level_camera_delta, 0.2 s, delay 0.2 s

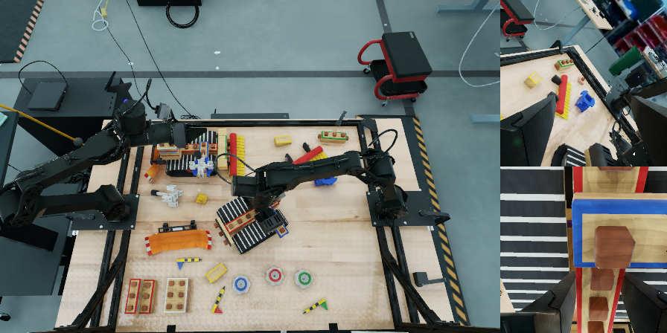R 14 929 278, -23 96 -13, 52 1 -85, 31. L -141 719 463, 91 28 31, 42 -69 -59, 57. Camera 1016, 0 90 43, 100 0 0

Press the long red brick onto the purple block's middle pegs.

R506520500501500495469 L500500500500500500499
